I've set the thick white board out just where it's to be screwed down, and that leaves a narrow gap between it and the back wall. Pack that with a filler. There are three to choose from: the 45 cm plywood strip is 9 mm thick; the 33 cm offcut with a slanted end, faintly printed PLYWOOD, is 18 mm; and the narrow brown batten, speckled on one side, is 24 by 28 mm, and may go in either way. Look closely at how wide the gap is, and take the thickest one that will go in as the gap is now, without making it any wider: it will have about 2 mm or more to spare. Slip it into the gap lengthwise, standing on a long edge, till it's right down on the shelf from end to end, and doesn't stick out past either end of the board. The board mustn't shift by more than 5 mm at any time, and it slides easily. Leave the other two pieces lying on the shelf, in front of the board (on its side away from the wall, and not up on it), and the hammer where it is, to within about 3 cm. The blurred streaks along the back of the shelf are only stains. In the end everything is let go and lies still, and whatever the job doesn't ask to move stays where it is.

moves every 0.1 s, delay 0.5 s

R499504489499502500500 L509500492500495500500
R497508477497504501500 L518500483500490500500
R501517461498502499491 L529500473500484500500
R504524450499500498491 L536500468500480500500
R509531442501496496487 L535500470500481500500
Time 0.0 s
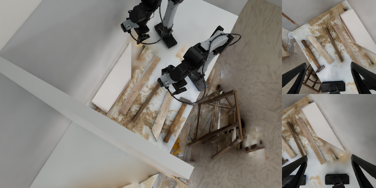C572 R489770419461589475449501586098 L533771346458588479451497587098

R513535438502494495492 L532500474500484500500
R516538437504493494488 L519500485500490500500
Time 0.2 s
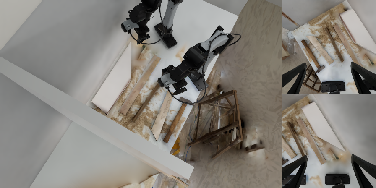C572 R489770417462589475449502586098 L535771344459588478447497585098

R518540437505492493492 L509500494500496500500
R519538439505491493488
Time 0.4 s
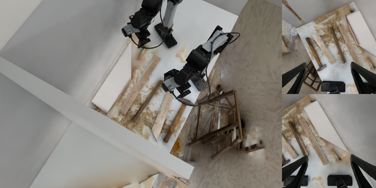C572 R491775409464590475447502585090 L540771338462588473438497578098

R521535440505490493492
R522533441505489492488
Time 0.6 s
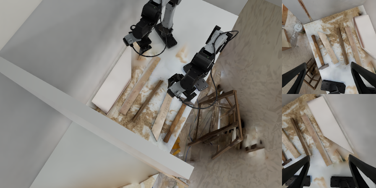C572 R494781400469592476443502582083 L546771334465588469430497571098

R524535441506488491492
R522540442507488491490
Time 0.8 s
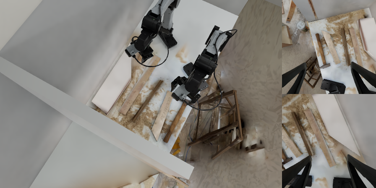C572 R497790390475595480438500578076 L548771332466588468427497569098

R522544446507486491494
R519548455507486492495
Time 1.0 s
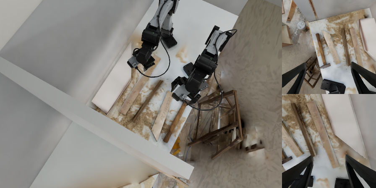C572 R501798379481597484432499573067 L548771332466588468427497569098

R515549464507486492500
R509542475506491495500
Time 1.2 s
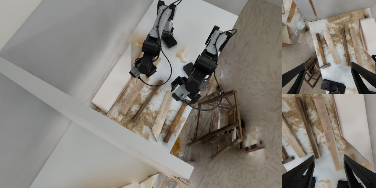C572 R504803370484598485429499570061 L548771332466588468427497569098

R504536480505495497500
R503521490504497499500
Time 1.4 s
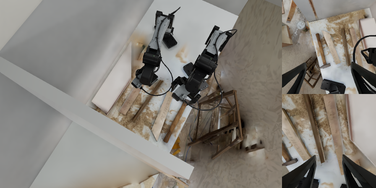C572 R507810360489599487425500566056 L548771332466588468427497569098

R503508495502498499500
R504501499
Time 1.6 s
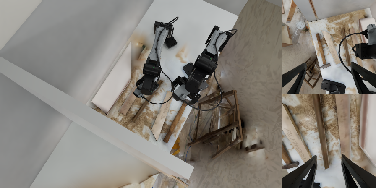C572 R509819353494599490421501561054 L548771332466588468427497569098

R504499500
R503499501
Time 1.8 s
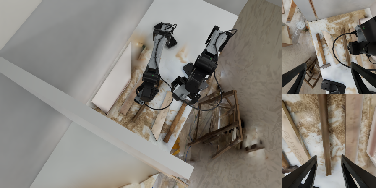C572 R509827349495600493419501559054 L548771332466588468427497569098

R503500501
R503501501
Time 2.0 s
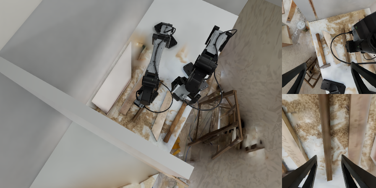C572 R509829348495600493419500559054 L548771332466588468427497569098

R503502501
R502504502
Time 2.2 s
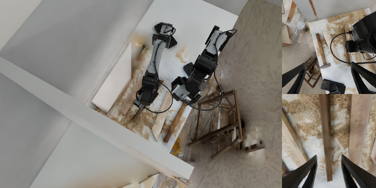C572 R509828348495600493419501559054 L548771332466588468427497569098

R501504502
R500502501
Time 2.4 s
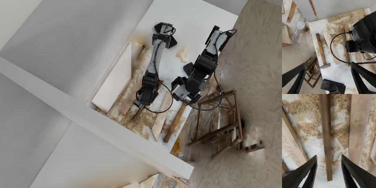C572 R509827348495600492419501558054 L548771332466588468427497569098

hold
hold
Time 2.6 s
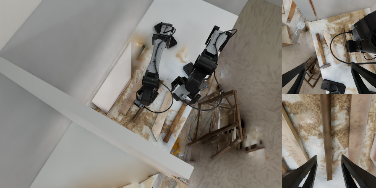C572 R509828348496600493418500558054 L548771332466588468427497569098

R499512493497500501500
R498523486494499502500
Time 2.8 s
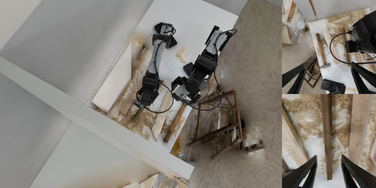C572 R509828348496600494418500557054 L548771332466588468427497569098

R500532489495499502500
R501530491496499502500
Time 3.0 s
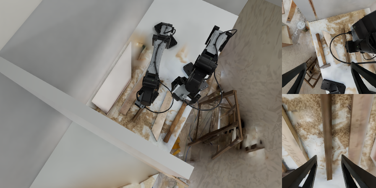C572 R509828348496600494418500557054 L548771332466588468427497569098

R501522495497499501500
R501516498499500501500
R500510499
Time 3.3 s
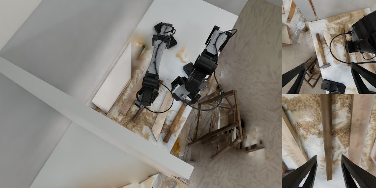C572 R510833348496600495418500557054 L548771332466588468427497569098

R499506499
R499504499
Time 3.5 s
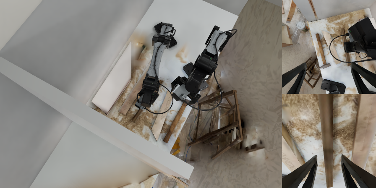C572 R510839348496600496418499557054 L548771332466588468427497569098

R500504500
R500504500
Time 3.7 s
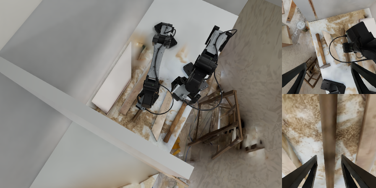C572 R511841348496600496417499556054 L548771332466588468427497569098

R500504500
R500502499
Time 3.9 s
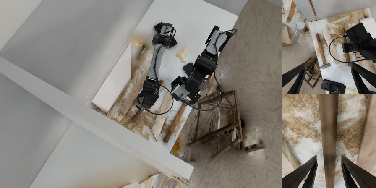C572 R511841348496600495417500556054 L548771332466588468427497569098

hold
hold
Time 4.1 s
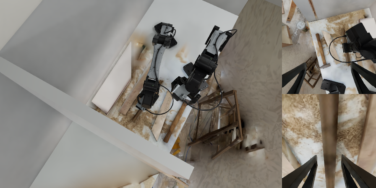C572 R511841348496600495417500556054 L548771332466588468427497569098

hold
hold
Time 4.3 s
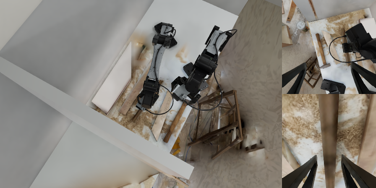C572 R511842349496600495417499556054 L548771332466588468427497569098

hold
R499499501500500500460
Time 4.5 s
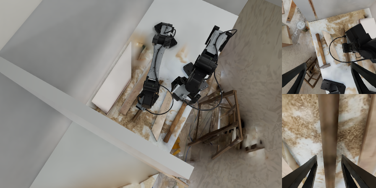C572 R511842348496600495417500556054 L548771332466588468427497569098

R499499501500500500460
R499499501500500500476
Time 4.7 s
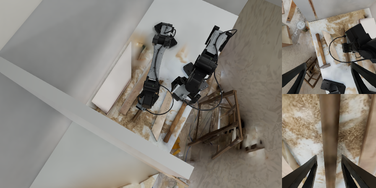C572 R511842348496600495417500556054 L548771332466588468427497569098

R500499500500500500488
R500499500500500500488
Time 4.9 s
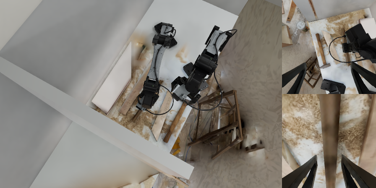C572 R511842348496600495417500556054 L548771332466588468427497569098

R500499500500500500487
R500487520509499499490
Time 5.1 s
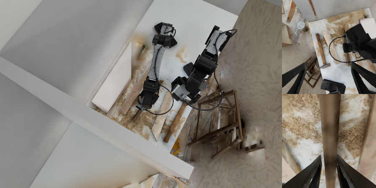C572 R511843348496600495417499556024 L548771332466588468427497569098

R499474541518497499490
R489456538516495503490
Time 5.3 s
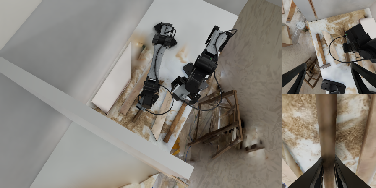C572 R511843348496600495417499556024 L548771332466588468427497569098

R478442529511493508490
R456439517501491517490
R437441513495490523490
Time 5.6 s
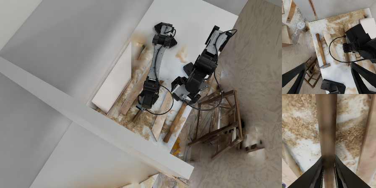C572 R511843348496600495417499556024 L548771332466588468427497569098

R428453526496491526490
R425458534496492528490
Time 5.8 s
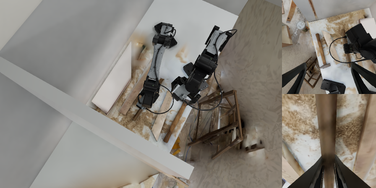C572 R511839354496600504416495555024 L548771332466588468427497569098

R429465544500492527490
R432468548503492526490
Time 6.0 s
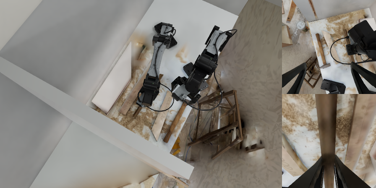C572 R508831354491600505415490551024 L548771332466588468427497569098

R435472548503492524490
R438474549504492522490
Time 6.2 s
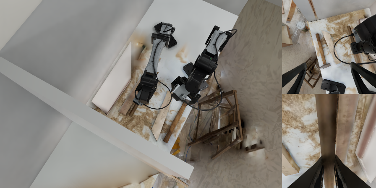C572 R498827358482598505414482548024 L548771332466588468427497569098

R443479545502494517490
R447483540500496514490
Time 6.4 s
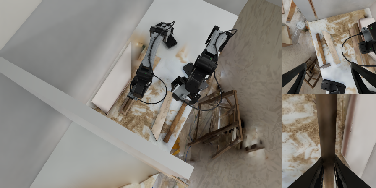C572 R488825368472596507415472545024 L548771332466588468427497569098

R454489530498498509490
R461494524497499506490
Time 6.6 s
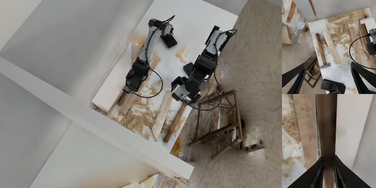C572 R478824380463592511417462540024 L548771332466588468427497569098

R468497522497503504490
R475499525498506502490
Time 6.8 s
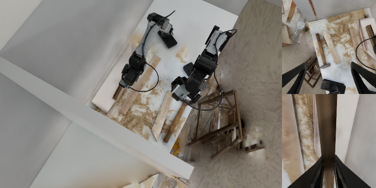C572 R471824389459590513418457537024 L548771332466588468427497569098

R484495517498505502490
R490492507498502502490
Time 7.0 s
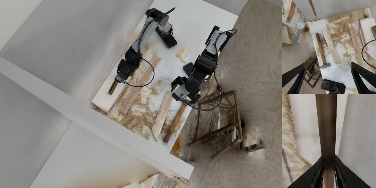C572 R464825395458589514419455537024 L548771332466588468427497569098

R494490499498500503490
R495489496498499503490
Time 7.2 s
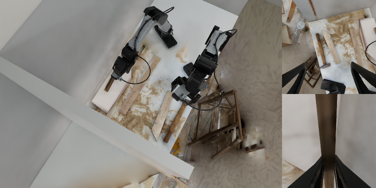C572 R461827398458589515419455538024 L548771332466588468427497569098

R495489497498499503490
R495489497498499503490
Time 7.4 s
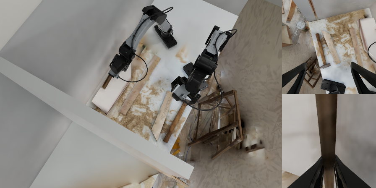C572 R458828404459590518421456542024 L548771332466588468427497569098

R495489497497500503490
R495490497497500503490
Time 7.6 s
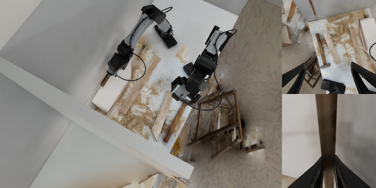C572 R458828404460590518421456542024 L548771332466588468427497569098

R496490497497500503490
R496490497498500503490
R497492498
